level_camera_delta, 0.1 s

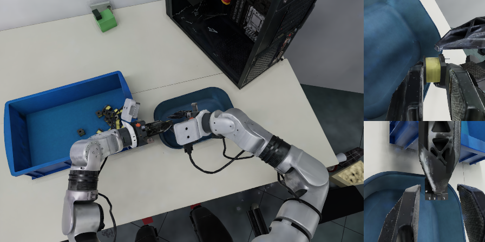R -25 627 240, -80 57 20, -20 -57 80, 27. L -41 633 238, 87 29 40, 46 -78 -43, 15. Camera 761, 0 93 37, 100 0 0

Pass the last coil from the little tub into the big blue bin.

R521488496499502500501 L459488501500490509485
